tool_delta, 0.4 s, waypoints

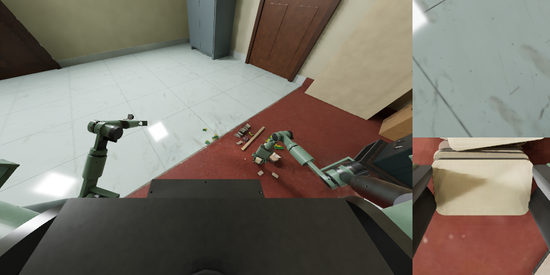R 443 901 443, 0 100 0, 83 0 -55, 46. L -455 574 570, -1 67 74, 100 3 -2, 75. Base. Camera 941, 0 79 61, 100 -1 0

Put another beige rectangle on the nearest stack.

R501499501500500500513 L500500500 B500500500
